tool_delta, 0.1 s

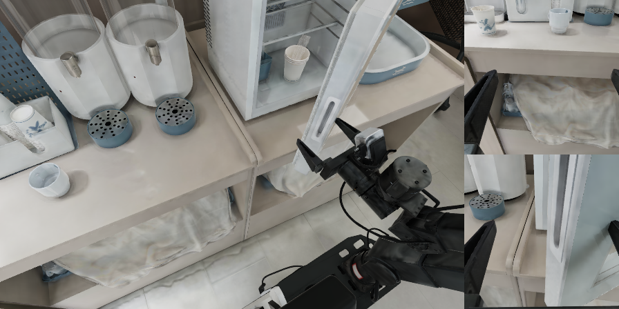R 188 460 342, -53 -2 85, 85 0 53, 101. L -288 545 -92, -50 -2 86, 86 -1 50, 101. Camera 666, 0 84 54, 100 0 0

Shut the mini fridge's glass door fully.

R497481535501499500500
